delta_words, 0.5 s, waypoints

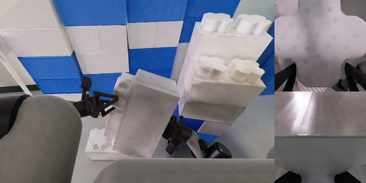R 70 455 288, -88 -11 46, 28 -91 32, 25. L -76 371 308, 97 -3 25, 8 -90 -43, 75. Base. Camera 1013, 0 72 70, 100 0 0

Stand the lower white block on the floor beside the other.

R up 1 tipleft 1 close 25 L right 8 away 1 tipaway 0 close 40 B500500500
